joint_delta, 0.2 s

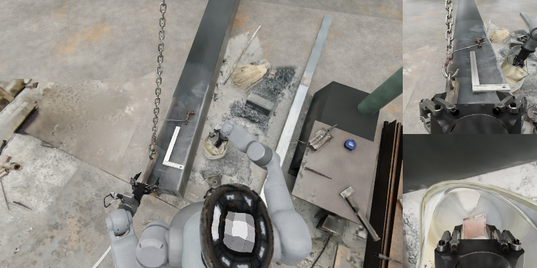R joints 10 91 -109 28 84 -28 -33, 598 -21 97, 8 21 -97, 89 -46 -2, 45. L joints 109 -80 -76 -136 -13 35 46, 303 337 404, 79 -21 -58, -27 -96 -1, 97. Camera 19 57 1546, 41 2 -91, 1 -100 -2

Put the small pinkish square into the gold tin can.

R488502521486479496496455
